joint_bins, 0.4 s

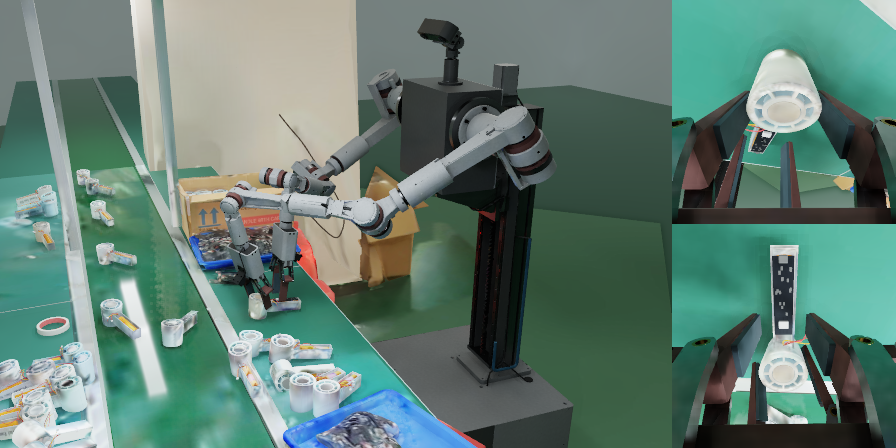R joints 153 -105 -132 -56 29 106 -141, 512 30 60, 13 2 -99, -12 99 0, 42. L joints -145 -104 143 -41 -53 91 -71, 568 35 46, -25 -19 -95, 46 -89 5, 55. Camera 942 1677 880, -32 -88 -34, -94 34 0

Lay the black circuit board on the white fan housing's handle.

131 127 130 125 129 135 128 193 127 129 128 126 127 129 127 255
